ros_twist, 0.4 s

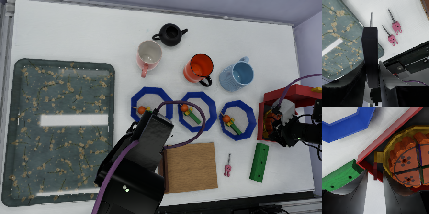R 301 -362 59, 20 15 -97, 59 -81 -1, 23. L 244 176 178, 14 -10 -98, -57 -82 1, 18. Camera 300 200 708, 15 -21 -97, -2 -98 21

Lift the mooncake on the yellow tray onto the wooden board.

right_twist: {linear: {x: 0.000, y: 0.001, z: -0.009}, angular: {x: 0.00, y: 0.00, z: 0.00}}
right_gripper: {position: 0.023}
left_twist: {linear: {x: 0.000, y: 0.000, z: 0.000}, angular: {x: 0.00, y: 0.00, z: 0.00}}
left_gripper: {position: 0.000}
